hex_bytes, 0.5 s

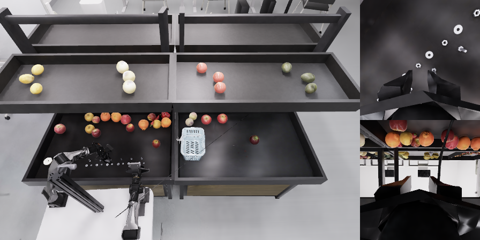R -295 1353 621, -3 34 94, -100 1 -3, 29. L -599 1538 725, 4 100 1, -74 2 67, 29. Camera 1627, 0 80 60, 100 0 0

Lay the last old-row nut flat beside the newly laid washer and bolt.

800800800800800800A77CD5C016357E379949FA77
